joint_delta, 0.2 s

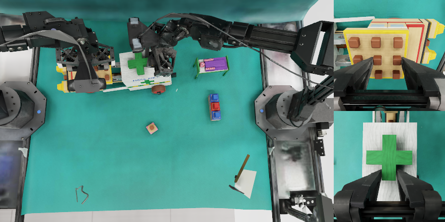R joints -22 15 5 18 48 -39, 138 12 153, -7 46 -89, 99 14 0, 22. L joints 21 -1 22 2 79 103, 115 193 149, -2 17 -99, -14 98 17, 45. Camera -145 -12 826, 18 -5 -98, 0 -100 5

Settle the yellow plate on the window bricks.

R505511487497500510478 L500500500500500500455
